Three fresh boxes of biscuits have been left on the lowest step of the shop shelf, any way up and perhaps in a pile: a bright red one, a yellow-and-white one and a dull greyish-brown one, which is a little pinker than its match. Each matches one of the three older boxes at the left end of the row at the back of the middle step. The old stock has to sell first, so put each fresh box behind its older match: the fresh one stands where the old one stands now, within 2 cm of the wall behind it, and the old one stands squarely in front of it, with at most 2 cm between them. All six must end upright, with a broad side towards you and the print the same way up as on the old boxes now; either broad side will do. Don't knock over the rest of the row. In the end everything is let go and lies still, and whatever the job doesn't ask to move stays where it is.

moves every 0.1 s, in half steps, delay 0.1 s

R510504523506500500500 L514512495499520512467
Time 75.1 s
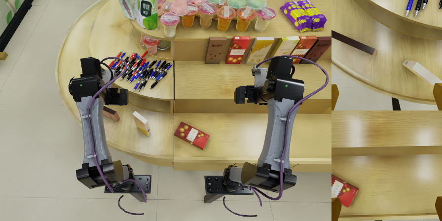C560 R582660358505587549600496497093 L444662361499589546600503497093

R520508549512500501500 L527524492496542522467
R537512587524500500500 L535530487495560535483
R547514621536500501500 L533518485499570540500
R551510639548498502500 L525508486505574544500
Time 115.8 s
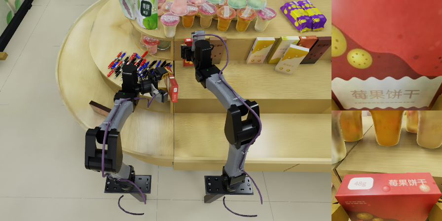C560 R530660435491522597600499509073 L504666386593512534498595470073

R501488512 L509432483529516490490
R501488512 L507444483525512492490
R501488512 L505452488522508494490
R501488512 L505456488522508494490
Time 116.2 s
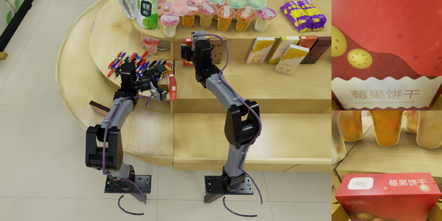C560 R530660435491522597600499509073 L504662385595507529501597475073

R501488512 L505458488520506494490
R501490512 L505458488520506496490
R503492508 L503462490520506496490
R502496504 L503462490520506496490
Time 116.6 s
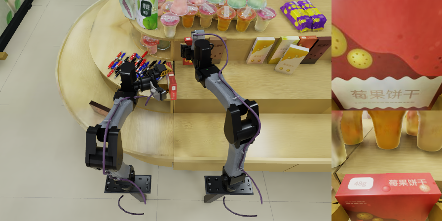C560 R530659436491520598600500509073 L504661385595506529501597475073

R504496504 L505462490520506496490
R504498504 L505462490520506496490
R504498504 L503462490520506496490
R504498502 L503462490520506496490
R504498502 L505462490520506496490
R504498502 L503462490520506496490
R504498502 L503462490520506496490
R504498504 L503462490520506496490
R502498502 L503462490520506496490
L503462490520506496490
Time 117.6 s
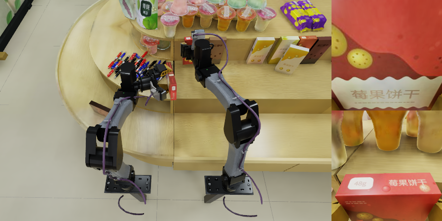C560 R530659437491519598600500509073 L504661385596506529502597476073

L503464490518506497490
L503470492514504497490
L502476494510502497490
L502482496508500499490
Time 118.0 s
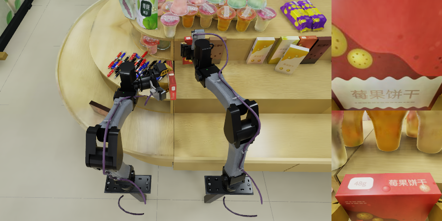C560 R530658437491519598600500509073 L505659385596503527502598480073

L502484496506500500490
L502486496506500500490
L502486496
L500488496
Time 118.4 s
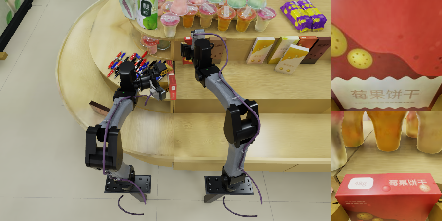C560 R530658437491519598600500509073 L505658385596503527502598481073

L500488496
R493504509 L502488496
R485506517 L502488496
R488516521 L500488496
R489526517496500498490 L500488496
R493532509494500498490 L502488496
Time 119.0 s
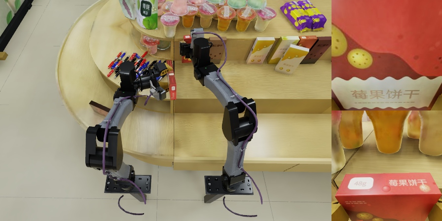C560 R529660440491519598600500509073 L505658385596503527502598481073

R494530504494500498490 L502488496
R494524500494500498490 L500488496
R496524498494500498490 L500488496
R496520496 L500488496
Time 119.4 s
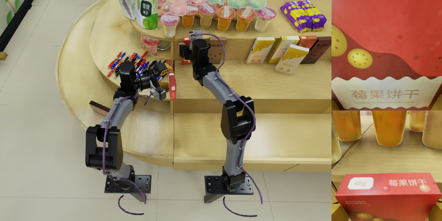C560 R529663441491521597600499509073 L505658385596503527502598481073

R496518496 L500488496
R498516496 L500488496
R500516498 L500488496
R500516498496500498522 L502488496
R500516498496500498522 L500490496
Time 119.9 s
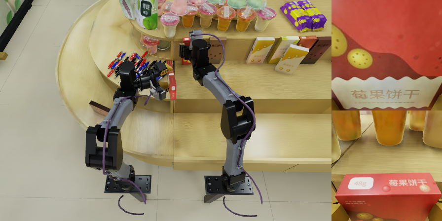C560 R529663441491521597600499509074 L505658385596503527502598481073

R500518498496500498517 L500490496
R500518498 L500490496
R500520496494500498500 L500490496
R500522496494500498500 L500490496
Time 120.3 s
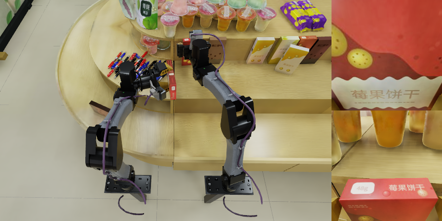C560 R529663441491520598600500509093 L505658385596503527502598482073

R500522496494500498500 L500490496
R500522496494500498500 L500492496
R500494496492500497500 L500492496
R500466496492500497500 L500492496
R500434496492500497500 L500492496
R502420494490500497500 L500494498
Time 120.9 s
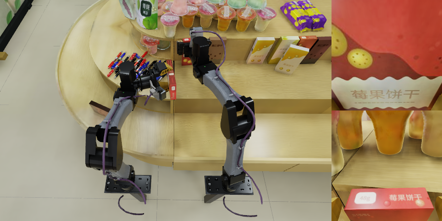C560 R528656442491518598600500509093 L505657384596503527502598482073

R504456480486500495500 L500494498
R509500465479500494500 L500494498
R514544441479494484500 L500494498
R521540412488488479500 L500494498
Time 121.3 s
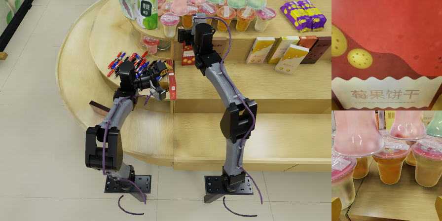C560 R529643441491514599600501509093 L505657384596502527502598482073

R520516390508474467500 L500494498
R511472385531462462500 L500496498
R494450394547452456500
R487452403554448452500
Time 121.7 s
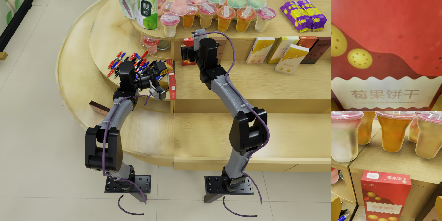C560 R531652427484519597597487519093 L505657384596502527503599483073

R473466410554444450500
R467480410554442448500
R465482410554442446500
R463482407556442446500
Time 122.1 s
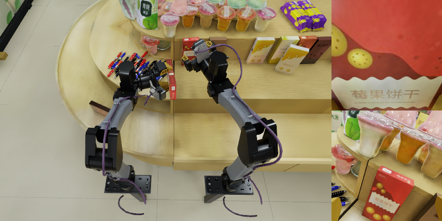C560 R530652415461503592583458537093 L505656384596502527503599483073

R463480405556442446500
R462486401556440446500
R462494399554442446500
R464502396552442446500
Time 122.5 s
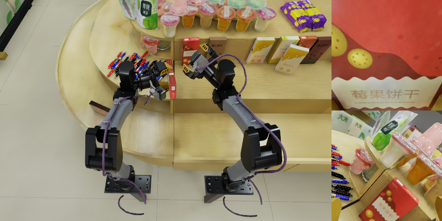C560 R527650407441495581562434541093 L505656384596502527503599483073

R462510393552442446500
R463516388550442446500
R465524384548442446500
R465532380544444446500
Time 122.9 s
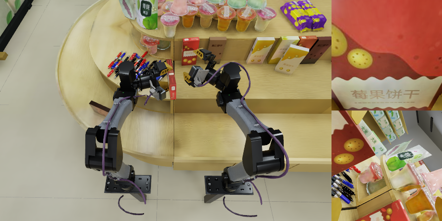C560 R522649396422493562534412533093 L505656384596502527503599483073

R470542390533452453500
R474550400521460460500
R482548425506472471500
R490546447495482482500
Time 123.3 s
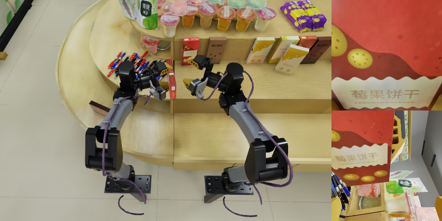C560 R518648385411498545509402515093 L505656384596502527503599483073

R495542460489488489500
R497536466487490493500
R498532468486490495500
R498530468486492495500
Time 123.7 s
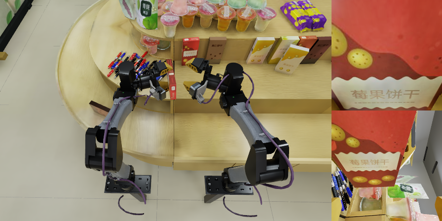C560 R518650383409501542504401512093 L505656384596502527503599483073

R498530468486492495500
R500530470486492495500
R500528470486492495500
R498526470486494497500
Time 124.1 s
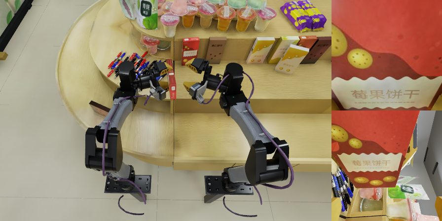C560 R518650383409502541504401512093 L505656384596502527503599483073

R498526470486494497500
R500526472486494497500
R500526472486494497500
R500524472486494497500
R500526472486494497500
R500526472486494497500
R500526472486494497500
R500526472486494497500
R500524472486494497500
R498524474486494497500
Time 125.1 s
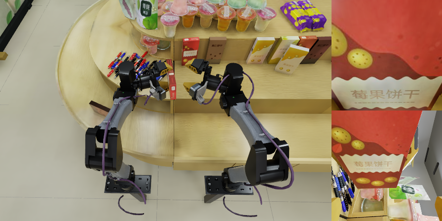C560 R518651382409502541503401513093 L505656384596502527503599483073

R499520482488496497500
R499520486490496499500
R499520488490496499500
R499518488492496499500
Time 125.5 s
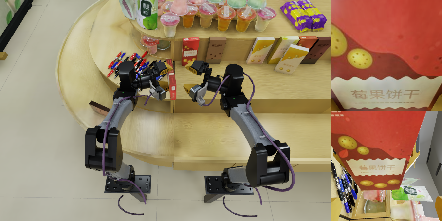C560 R518652380408503540503401515093 L505656384596502527503599483073

R499516488492498499500
R499516490492498499500
R499516490492498499500
R499514490492498499500
R499514490492498499500
R499514490492498499500
R499514490492498499500
R499514490492498499500
R499512490494498498500
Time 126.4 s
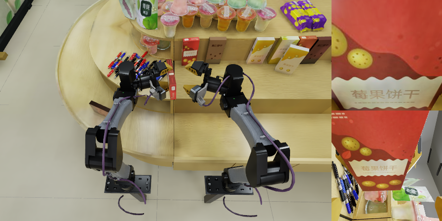C560 R518652380408504539503401516093 L505656384596502527503599483073

R499510492
R500506496
R500504496
R500504498
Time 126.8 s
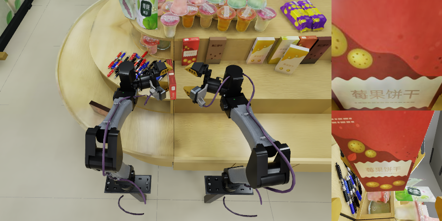C560 R518653379408505539502402518093 L505656384596502527503599483073

R500504498
R477502482500492500500
R455502465500484500500 L500500500
R440500454500480500500
R440498452500480500500
R453500459500482500500
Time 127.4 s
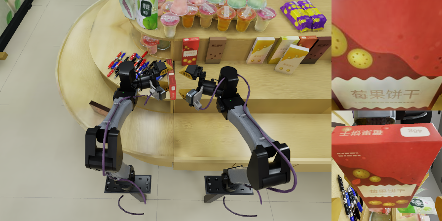C560 R511653374405505532501402518093 L505656384596502527503599483073

R459502465500486500500
R468504474498488500500
R474502478500490500500
R485500487
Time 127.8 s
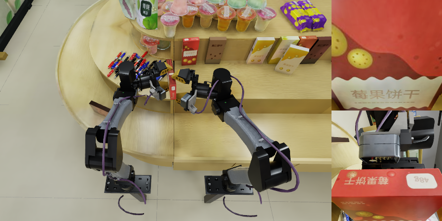C560 R504653369403505524499402518093 L505656384596502527503599483073

R491500493
R496500496500498500460
R496500496500498500460
R496502496498498500477
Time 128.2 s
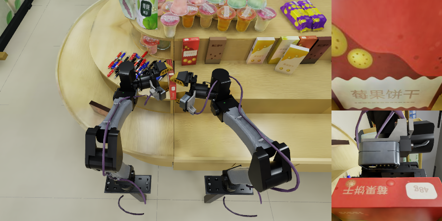C560 R503653368403505523499402518074 L505657384596502527502599484073

R496502496500498500480
R496502496500498500480
R496502496500498500480
R496502496
R496502496
R496502496
R496502496
R496502498 L500498500500500500521
R496502498 L500498500500500500521
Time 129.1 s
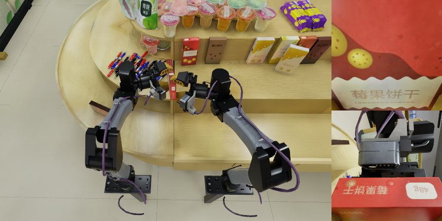C560 R503653368403505523499402518073 L505657384596502527502599484074

R496500498 L500498500500500500517
R500496502
R504496506
R507494508
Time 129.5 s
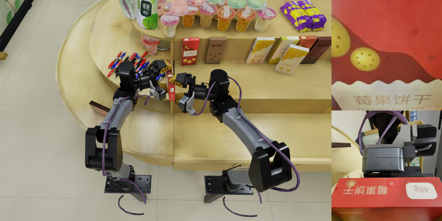C560 R502654367402505521499402518073 L505657384596502527502599484092

R504494506
R504494506
R532494502 L471498492
R558492496 L445498484
R574486500496508504490 L416502478488492499500
R583484512491514509490 L404508471476486496500
R589480539477524518490 L410526473455480491500
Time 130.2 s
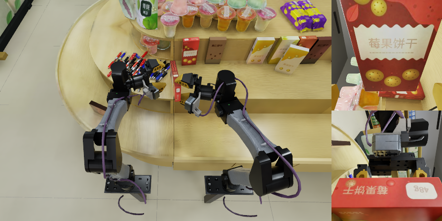C560 R509653366403504523500402518073 L495655384594502533504599483092

R599470563470532528490 L418546480437476487500
R611454582467544537490 L425562492424470482468
R611444588465548543490 L430570497418466478468
R607446590461552545490 L432570501418460476482
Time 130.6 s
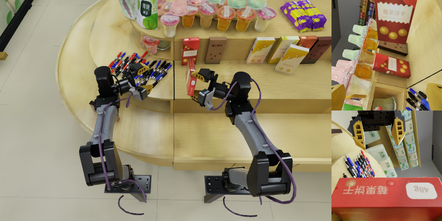C560 R524651374408499539515406532073 L481656382589505546513593465070

R607454594459556547490 L432568503420456476500
R610460598457560547490 L432566505422452474500
R614462600458562549490 L434566505422452474500
R618458599458564549490 L436566505424450472500
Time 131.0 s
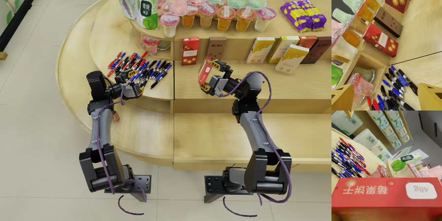C560 R538648384420493560540420545073 L470662383578514561532575442061

R622452597460566549490 L434566503423448470500
R626452595460568549490 L434558503427444469500
R630462594458568549490 L434552501432442471500
R634474596454568550490 L436546501436442471500
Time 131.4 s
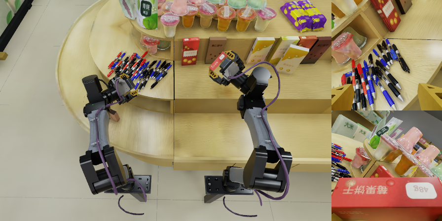C560 R552644395441494580567440544073 L461670385563528572557547432061

R638480594452570548490 L434540503440440471500
R639486592453568548490 L432536505444438470500
R639492590455568546490 L432536505446436472500
R625514585459562543490 L430538505448434472500
